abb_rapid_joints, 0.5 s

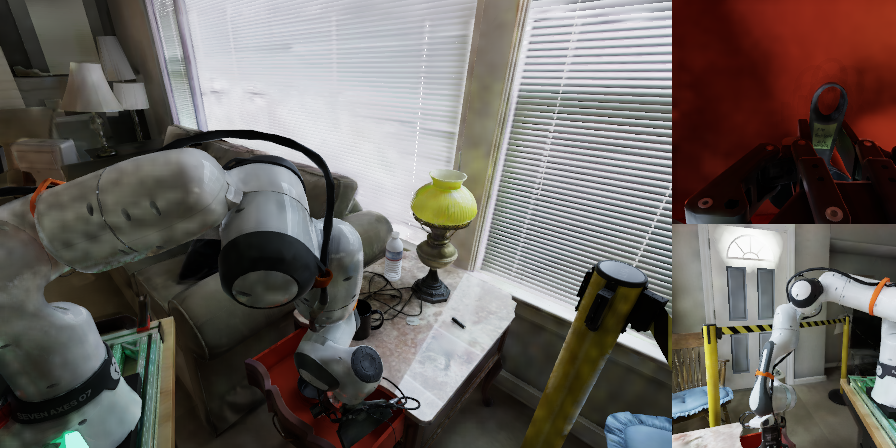R joints -22 72 19 -112 32 169 -148, 442 53 -69, -9 43 -90, -98 -18 1, 21. Camera 241 -480 765, 35 82 -45, 92 -40 -1
MoveAbsJ [-22.3,71.6,18.8,-112.0,32.1,169.2,-147.6], vmax, fine, tool0;
g_MoveTo 21.2;

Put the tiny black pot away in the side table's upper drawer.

MoveAbsJ [-22.8,72.1,19.6,-112.7,31.2,171.5,-146.4], vmax, fine, tool0;
g_MoveTo 0.0;
